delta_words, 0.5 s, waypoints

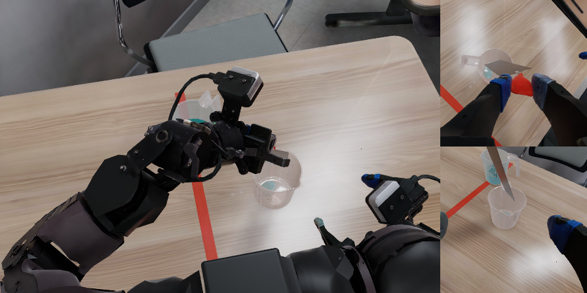R 181 751 389, -59 32 74, 75 -10 65, 94. L 63 681 451, 56 66 50, 79 -27 -55, 19. Camera 953, 0 84 54, 100 0 0

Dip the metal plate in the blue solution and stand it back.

R right 0 L right 4 down 56 near 7 tipaway 3 ccw 1 tipright 1 close 6
